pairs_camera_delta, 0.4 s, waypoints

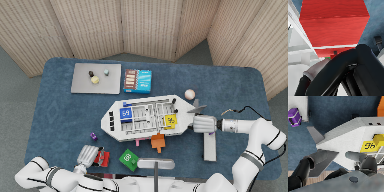R 264 141 1185, -13 7 99, -99 8 -13, 34, tips 3 96 124, -7 127 146, -14 80 85, -30 80 74, -46 82 67. L -213 317 1206, 64 33 70, 15 -94 31, 18, tips 7 99 118, 27 116 143, 22 86 74, 40 82 70, 57 84 61. Camera 1337, 1 -40 -92

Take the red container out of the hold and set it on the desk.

R: position x=+0 y=+0 z=+0 rotation rx=+0.0 ry=+0.0 rz=+0.0 grip=+6 index index_x=+0 index_y=+0 index_z=+0 | L: position x=+2 y=+6 z=+11 rotation rx=-0.5 ry=+0.0 rz=+0.0 grip=+23 thumb thumb_x=+1 thumb_y=-4 thumb_z=+6 index index_x=+0 index_y=+8 index_z=+3 ring ring_x=+0 ring_y=+0 ring_z=+0 little little_x=+0 little_y=+0 little_z=+0
